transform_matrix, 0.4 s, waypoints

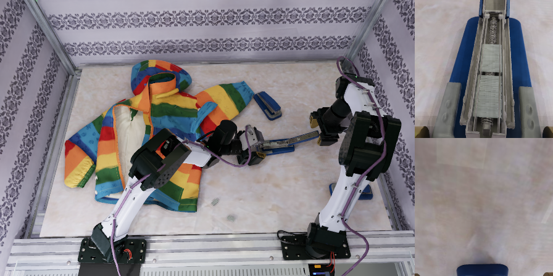R 362 -366 62, -5 23 -97, -99 -12 2, 61. L 340 -176 11, 16 -91 -38, -98 -18 1, 59. Camera -150 8 953, 49 1 -87, -2 -100 -1
right matrix: 0.113 -0.992 -0.049 0.362 -0.966 -0.121 0.230 -0.366 -0.234 0.021 -0.972 0.062; gripper: 0.061
left matrix: 0.073 -0.984 0.163 0.340 -0.373 -0.179 -0.910 -0.176 0.925 0.005 -0.380 0.011; gripper: 0.059

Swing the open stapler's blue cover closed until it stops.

right matrix: 0.119 -0.991 -0.057 0.363 -0.927 -0.132 0.352 -0.362 -0.357 0.011 -0.934 0.056; gripper: 0.062
left gripper: 0.045
